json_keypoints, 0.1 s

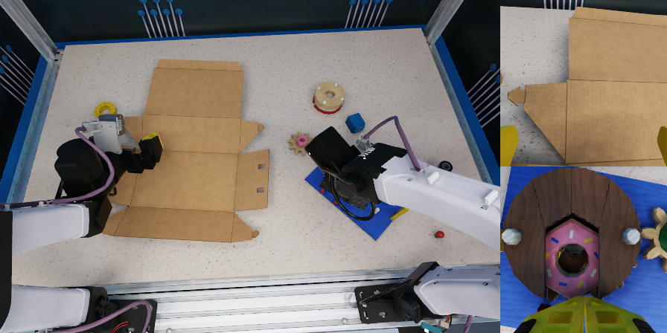R 246 -218 41, 33 -24 -91, -59 -80 0, 0. L 378 262 82, 90 -23 -37, -19 -97 14, 93. Camera -1 6 696, 42 -1 -91, -5 -100 -1
{"right": {"points": [207.0, -188.6, 150.9, 252.1, -209.5, 41.2, 240.2, -225.6, 41.2]}, "left": {"points": [270.4, 289.3, 126.4, 367.6, 206.8, 89.6, 389.2, 316.6, 74.0]}}

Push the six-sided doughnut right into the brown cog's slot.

{"right": {"points": [214.3, -193.8, 150.9, 259.3, -215.3, 41.3, 247.4, -231.4, 41.4]}, "left": {"points": [270.5, 289.3, 126.5, 367.6, 206.7, 89.9, 389.3, 316.5, 74.2]}}
